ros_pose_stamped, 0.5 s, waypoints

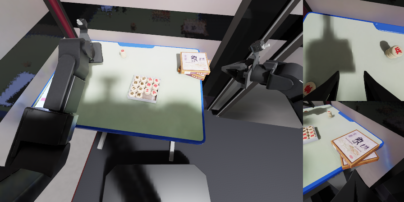R 573 -250 75, 60 67 -43, 74 -67 0, 0. L 668 256 60, 68 4 -73, 6 -100 0, 41. Base. Camera 217 24 449, 51 0 -86, -1 -100 0
right_pose: {position: {x: 0.5730, y: -0.2503, z: 0.0751}, orientation: {x: -0.774, y: -0.344, z: -0.486, w: 0.216}}
right_gripper: {position: 0.0000}
left_pose: {position: {x: 0.6675, y: 0.2556, z: 0.0605}, orientation: {x: -0.930, y: -0.027, z: -0.367, w: 0.010}}
left_gripper: {position: 0.0412}
base: {forward: 0.0000, left: 0.0000, turn_left: 0.000}

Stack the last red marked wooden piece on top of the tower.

right_pose: {position: {x: 0.5731, y: -0.2503, z: 0.0750}, orientation: {x: -0.774, y: -0.343, z: -0.486, w: 0.215}}
left_pose: {position: {x: 0.6310, y: 0.3318, z: 0.0432}, orientation: {x: -0.924, y: -0.058, z: -0.378, w: 0.022}}
left_gripper: {position: 0.0417}
base: {forward: 0.0000, left: 0.0000, turn_left: 0.001}
